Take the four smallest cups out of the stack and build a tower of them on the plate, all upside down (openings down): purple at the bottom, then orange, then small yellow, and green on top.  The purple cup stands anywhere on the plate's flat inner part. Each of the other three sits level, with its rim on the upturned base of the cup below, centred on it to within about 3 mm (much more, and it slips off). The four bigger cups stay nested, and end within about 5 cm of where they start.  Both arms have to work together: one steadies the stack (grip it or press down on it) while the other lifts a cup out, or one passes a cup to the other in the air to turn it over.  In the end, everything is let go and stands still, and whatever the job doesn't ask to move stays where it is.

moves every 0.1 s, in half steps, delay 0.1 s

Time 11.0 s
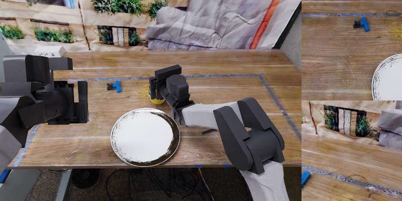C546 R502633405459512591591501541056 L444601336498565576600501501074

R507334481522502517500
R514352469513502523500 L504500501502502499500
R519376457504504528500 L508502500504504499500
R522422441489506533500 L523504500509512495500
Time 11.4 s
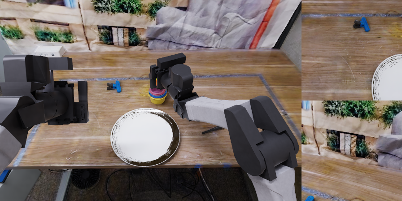C546 R503615405459501591591504541056 L444600336498565576600501501074

R526464434475506536500 L536512496510520493500
R529488429468508541500 L556526492512532490500
R531492428465510546500 L570534490513540488500
R533484430466512548500 L580538487515544487500
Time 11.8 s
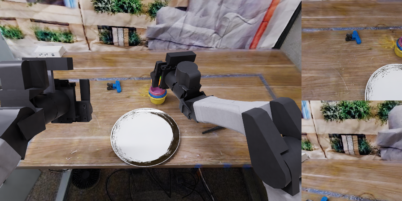C546 R505612396459506591590522538056 L449598338506555583600498493074

R533474430469512549500 L583538486517546487500
R536470431470512548500 L585538485517548487500
R538474430469512549500 L583540484515550487500
R536480431468512547500 L584542481513550488500
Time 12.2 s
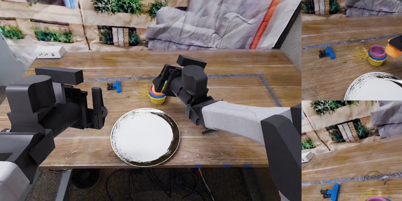C546 R507613386461516591584546529056 L460599339528540588596495472074

R540484432466514548500 L584542481515550487500
R540486432466514548500 L586540479515550487500
R538486430469512549500 L583542478513550488500
R536484431469510549500 L583546478513550488500
